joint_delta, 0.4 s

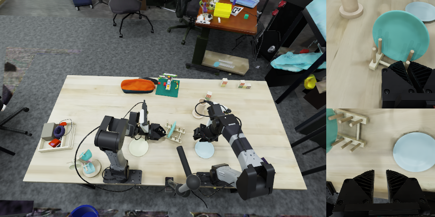R joints 12 66 53 -68 -16 24, 189 -152 121, 8 31 -95, -15 -94 -32, 22. L joints -9 98 27 13 66 56, 247 36 51, 8 -94 -34, -100 -9 0, 7. Camera -176 46 1004, 53 0 -85, 3 -100 2

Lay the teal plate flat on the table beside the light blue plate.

R733639677451709828503 L504505497495479501493
